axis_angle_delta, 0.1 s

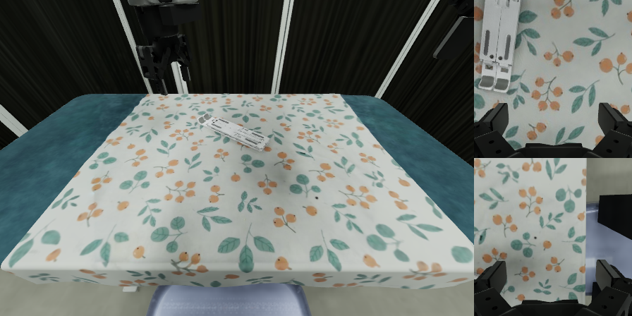R 326 -245 308, -2 1 -100, -100 -1 2, 85. L 573 167 182, -1 -2 -100, -93 37 0, 85. Camera 137 -17 361, 70 4 -71, 5 -100 0

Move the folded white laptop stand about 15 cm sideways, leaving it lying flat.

left position: 4.5 -1.4 -3.5; rotation: 0.10 0.00 -1.00 5.1
